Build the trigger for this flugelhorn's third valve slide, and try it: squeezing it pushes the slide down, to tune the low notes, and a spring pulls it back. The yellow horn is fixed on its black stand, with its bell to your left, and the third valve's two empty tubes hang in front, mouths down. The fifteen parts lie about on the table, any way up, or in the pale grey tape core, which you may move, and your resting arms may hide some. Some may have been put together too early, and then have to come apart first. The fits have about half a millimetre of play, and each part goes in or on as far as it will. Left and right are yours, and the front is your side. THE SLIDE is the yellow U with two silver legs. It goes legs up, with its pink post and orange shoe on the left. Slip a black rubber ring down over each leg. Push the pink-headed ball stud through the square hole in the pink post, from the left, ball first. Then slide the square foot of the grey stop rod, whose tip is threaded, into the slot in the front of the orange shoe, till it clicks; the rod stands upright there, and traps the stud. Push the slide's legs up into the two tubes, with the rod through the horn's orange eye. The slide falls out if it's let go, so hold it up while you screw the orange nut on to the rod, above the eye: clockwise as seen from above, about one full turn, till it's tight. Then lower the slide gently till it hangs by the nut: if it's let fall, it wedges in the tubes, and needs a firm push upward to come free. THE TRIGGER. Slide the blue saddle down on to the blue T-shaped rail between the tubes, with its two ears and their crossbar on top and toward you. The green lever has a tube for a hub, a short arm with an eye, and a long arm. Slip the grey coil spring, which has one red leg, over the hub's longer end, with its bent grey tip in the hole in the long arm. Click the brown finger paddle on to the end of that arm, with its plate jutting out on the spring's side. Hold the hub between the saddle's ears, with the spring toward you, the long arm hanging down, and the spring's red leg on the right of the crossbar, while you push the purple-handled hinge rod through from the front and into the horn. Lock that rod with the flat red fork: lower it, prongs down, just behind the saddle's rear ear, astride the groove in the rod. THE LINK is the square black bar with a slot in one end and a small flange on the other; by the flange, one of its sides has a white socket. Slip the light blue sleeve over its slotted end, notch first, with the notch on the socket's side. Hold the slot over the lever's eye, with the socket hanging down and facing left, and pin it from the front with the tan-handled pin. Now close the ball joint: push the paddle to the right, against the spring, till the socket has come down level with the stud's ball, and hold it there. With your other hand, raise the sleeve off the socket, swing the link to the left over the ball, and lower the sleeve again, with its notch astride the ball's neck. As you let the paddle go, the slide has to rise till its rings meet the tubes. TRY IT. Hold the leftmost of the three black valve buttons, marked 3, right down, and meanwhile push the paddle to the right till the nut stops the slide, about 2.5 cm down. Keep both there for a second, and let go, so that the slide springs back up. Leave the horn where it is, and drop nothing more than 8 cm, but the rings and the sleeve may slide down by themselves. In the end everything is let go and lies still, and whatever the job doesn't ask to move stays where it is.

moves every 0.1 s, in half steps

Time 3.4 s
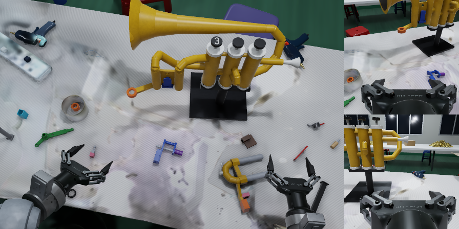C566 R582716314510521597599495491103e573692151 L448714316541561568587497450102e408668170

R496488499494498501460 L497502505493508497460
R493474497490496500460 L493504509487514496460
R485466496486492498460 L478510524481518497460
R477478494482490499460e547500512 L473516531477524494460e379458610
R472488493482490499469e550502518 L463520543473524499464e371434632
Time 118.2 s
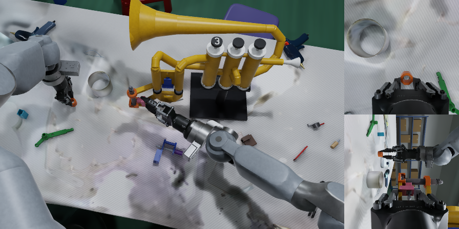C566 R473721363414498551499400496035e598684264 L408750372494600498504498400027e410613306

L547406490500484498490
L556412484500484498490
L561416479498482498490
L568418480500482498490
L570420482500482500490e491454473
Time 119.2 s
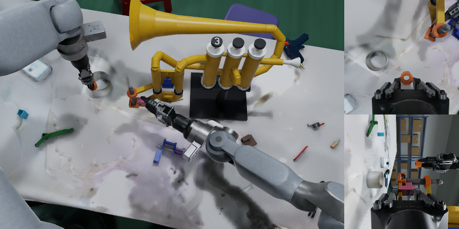C566 R473721363414499550499400496035e598684264 L440707365497600496540498408027e410584294

L582426484500480500490e573418489
L572428483501478504490
L574436479500478502490
L572438481500476502490
L560464483501478504490e633440481
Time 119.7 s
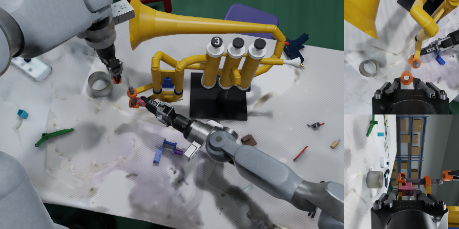C566 R473721363414499550499400496035e598684264 L462690362499600496558497419028e435564290

L543486489501482504490e607464487
L530498487499486504490
L525498492500488502490
L523498494500490500490e552492493
L507506495e544498498
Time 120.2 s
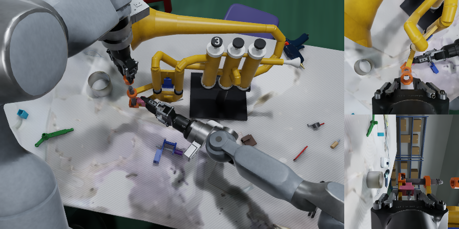C566 R473721363414499550499400496035e598684264 L469689360498600496567498426028e453559288

L502514498
L499518496
L502514498
L504512499e521504504
L504514499500498500490e523506504
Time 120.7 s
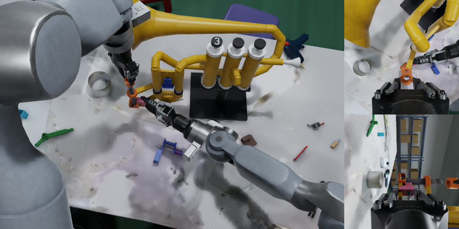C566 R473721363414499550499400496035e598684264 L470692360498600496568498427028e457560289

L502514498
L500510498
L502504498
hold
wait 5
L500506498
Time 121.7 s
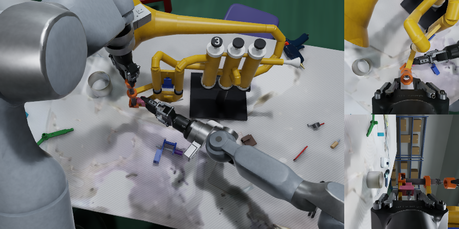C566 R473721363414499550499400496035e598684264 L470694359498600496568498427028e458561290

L497510496
L497510494498500502490
L497510496
L498512498
L500510500
